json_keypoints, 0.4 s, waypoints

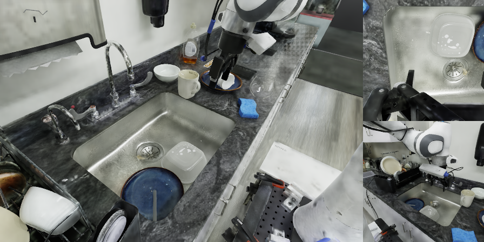R 442 -111 200, 8 9 -99, -2 100 9, 87. Camera 214 446 531, 41 -64 -65, -81 -59 6
{"arm": {"points": [432.8, -121.7, 319.5, 443.2, -163.7, 195.6, 441.2, -57.6, 205.2]}}

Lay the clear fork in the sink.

{"arm": {"points": [533.7, -206.3, 306.1, 590.4, -241.7, 197.2, 583.6, -154.3, 200.6]}}
